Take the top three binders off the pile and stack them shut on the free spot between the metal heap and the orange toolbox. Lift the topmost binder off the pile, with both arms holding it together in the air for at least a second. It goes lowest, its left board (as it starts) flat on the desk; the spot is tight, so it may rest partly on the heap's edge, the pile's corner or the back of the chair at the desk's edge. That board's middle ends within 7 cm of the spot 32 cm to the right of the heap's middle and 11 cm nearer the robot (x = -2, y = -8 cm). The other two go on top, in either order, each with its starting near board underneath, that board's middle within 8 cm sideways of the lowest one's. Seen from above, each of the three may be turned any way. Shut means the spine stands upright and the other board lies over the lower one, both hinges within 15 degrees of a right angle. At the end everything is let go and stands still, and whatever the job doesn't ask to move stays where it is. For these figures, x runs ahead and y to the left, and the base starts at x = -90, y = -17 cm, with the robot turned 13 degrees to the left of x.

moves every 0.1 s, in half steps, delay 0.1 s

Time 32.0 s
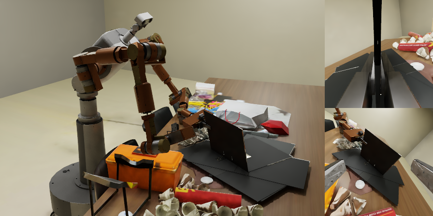C519 R527643579556517581576450458084e480551547 L565672663550500413416526452002e537672810

L502480512499508503499
L502476514499508503499
L504474513499508503499
L504478511499506503499
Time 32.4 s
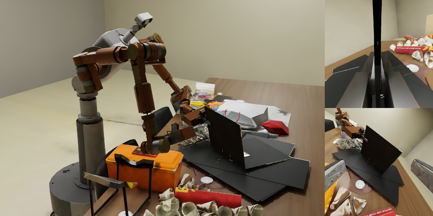C519 R527643579556517581576450458084e480551547 L565667666545501411413522456002e540670815

L502478512499506503499
L502478514499506503499
L502476514499508503499
L502478512499506503499
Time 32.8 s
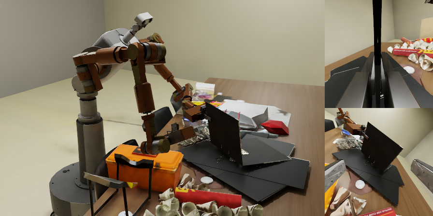C519 R527643579556517581576450458084e480551547 L565663668540501408410519461002e543668819

L504478511499506503499
L502476512499508503499
L502474514499508503499
L504478513499506503499
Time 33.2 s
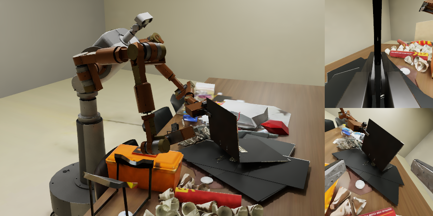C519 R527643579556517581576450458084e480551547 L566658671535501406408516465002e547665823

L504478511498506501499
L502476512499508503499
L502476514499508503499
L502478512499506503499
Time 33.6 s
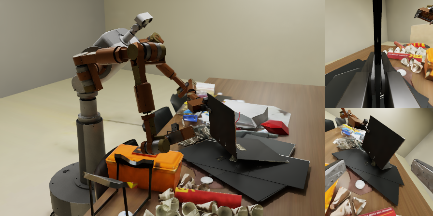C519 R527643579556517581576450458084e480551547 L566653674530500405405513470002e550661827

R504506505501498497500 L502478512499506503499
R508512512500496494500 L500474513499510503499
R509514516499494492500 L500474515501510502499
R509514516500494494500 L502474514499510504499
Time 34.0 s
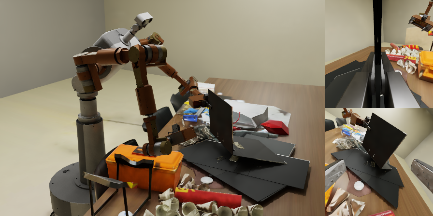C519 R528644581555515582575448459084e481553547 L566649676524501403403509476002e552658831

R507510510 L503480510499508503499
R508510512500496494500 L501484508500506500499
R512514517499494492500 L499482509501508502499
R512518519499492492500 L501480510501510504499
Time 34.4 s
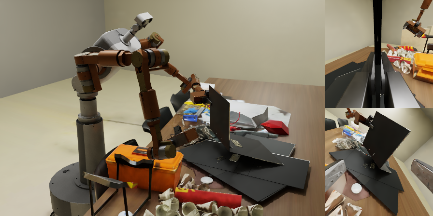C519 R530647584553512584574445462084e484558547 L566645679518501402402507482002e555654835

R512516517501492491500 L501478510499510503499
R512516517501494491500 L501478510499508503499
R512518519499494492500 L499482509501508502499
R509514514501494496500 L500484506501508502499
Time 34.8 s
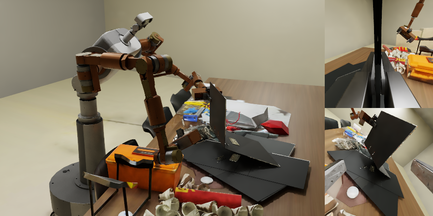C519 R533650588549509587572440465084e487564548 L566641681511501401401504489002e557651837

R509512514500494494500 L501484508499508503499
R512514517499494492500 L499480511499508503499
R512516519499494492500 L499480509499508503499
R512516517499494492500 L499480509499510503499
